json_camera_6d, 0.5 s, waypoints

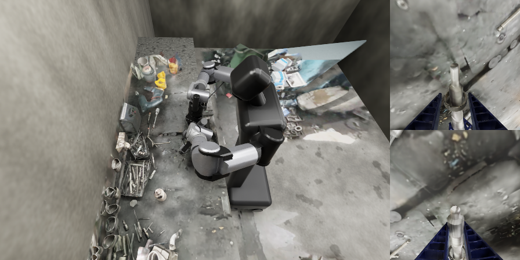R -11 9 1217, -7 67 74, 86 41 -29, 20. L -42 59 1189, -26 21 94, -79 -61 -8, 39. Camera 1080, 0 -57 -82
{"right": {"position": [-0.011, 0.009, 1.217], "rotation": [0.499, -0.621, 0.604, 0.864, 0.413, -0.288], "gripper": 0.020}, "left": {"position": [-0.042, 0.059, 1.189], "rotation": [-0.561, 0.762, -0.324, -0.786, -0.613, -0.080], "gripper": 0.039}}

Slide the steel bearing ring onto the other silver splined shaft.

{"right": {"position": [-0.011, 0.009, 1.217], "rotation": [0.499, -0.621, 0.604, 0.863, 0.414, -0.288], "gripper": 0.000}, "left": {"position": [-0.042, 0.059, 1.186], "rotation": [-0.559, 0.764, -0.321, -0.790, -0.609, -0.075], "gripper": 0.000}}
